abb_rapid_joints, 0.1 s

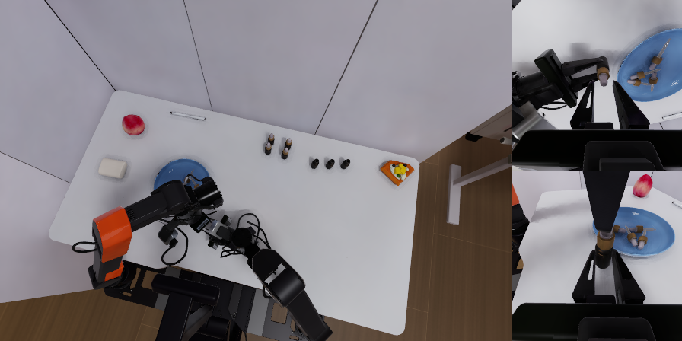R joints 54 123 -30 -82 20 -7, 224 84 64, 24 95 -19, 97 -24 0, 22. L joints -49 117 -115 85 3 161, 226 89 122, 1 0 -100, 49 87 0, 26. Camera 131 -117 1021, 30 7 -95, 23 -97 0
T_ROB_R: MoveAbsJ [54.2,122.5,-30.4,-82.2,20.5,-6.7], vmax, fine, tool0;
T_ROB_R: g_MoveTo 21.9;
T_ROB_L: MoveAbsJ [-49.4,117.0,-115.4,85.2,2.6,161.2], vmax, fine, tool0;
T_ROB_L: g_MoveTo 26.4;

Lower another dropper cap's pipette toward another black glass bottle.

T_ROB_R: MoveAbsJ [51.4,123.1,-29.9,-82.8,18.8,-6.4], vmax, fine, tool0;
T_ROB_R: g_MoveTo 0.0;
T_ROB_L: MoveAbsJ [-48.6,117.3,-117.3,86.5,2.5,161.8], vmax, fine, tool0;
T_ROB_L: g_MoveTo 26.7;
